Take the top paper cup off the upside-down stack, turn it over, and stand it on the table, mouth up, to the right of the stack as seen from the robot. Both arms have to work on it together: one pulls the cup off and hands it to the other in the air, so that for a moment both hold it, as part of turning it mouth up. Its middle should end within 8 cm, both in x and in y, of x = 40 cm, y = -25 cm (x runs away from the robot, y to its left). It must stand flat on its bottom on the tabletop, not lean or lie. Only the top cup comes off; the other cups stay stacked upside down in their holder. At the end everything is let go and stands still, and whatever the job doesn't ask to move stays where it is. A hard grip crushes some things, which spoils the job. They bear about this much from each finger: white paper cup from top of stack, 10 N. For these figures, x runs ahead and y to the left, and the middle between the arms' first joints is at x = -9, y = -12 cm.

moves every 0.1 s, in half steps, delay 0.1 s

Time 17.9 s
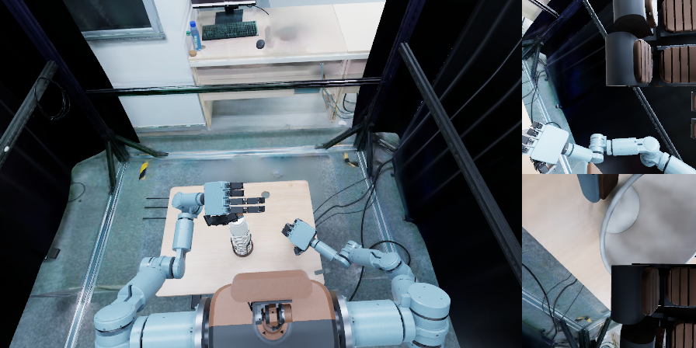C555 R538840393531591527548510413067e611756332 L486720369566569530571430504098e423749327

R500504500500498500540
R501500499500498500540
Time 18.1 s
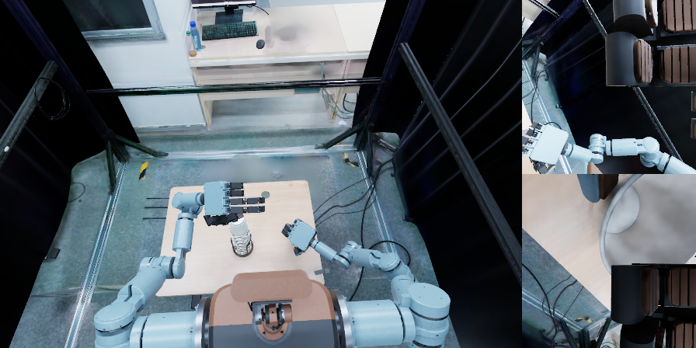C555 R538840392531591527549509413071e611756332 L486720369566569530571430504098e423749327

R503500497500500500534
R503500497500502500518
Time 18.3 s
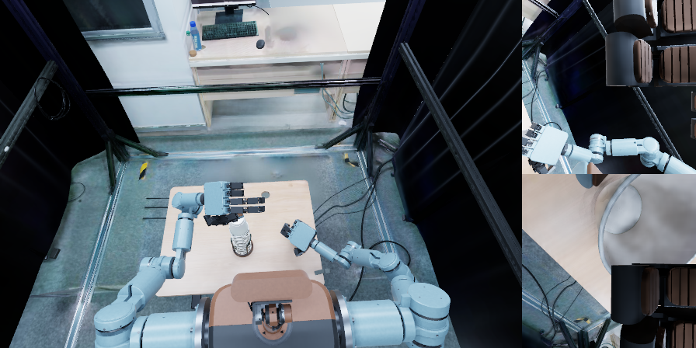C555 R538841392531591527549509413096e610756332 L486720369566569530571430504098e423749327

R506498497500500500508
R506498497
